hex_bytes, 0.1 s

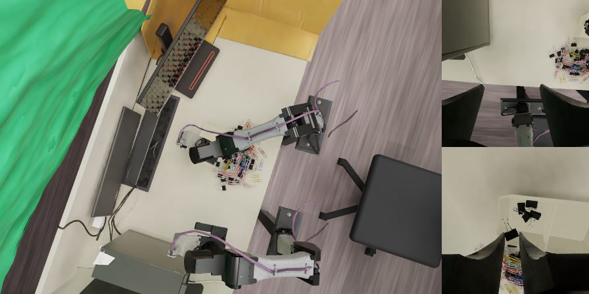R -56 1395 52, -48 88 -3, 31 20 93, 22. L -38 1151 -231, -44 89 11, 25 0 97, 87. Camera 1461, 0 100 6, 100 0 0

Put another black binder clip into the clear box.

8028067FF800800800F07800800800800800800000
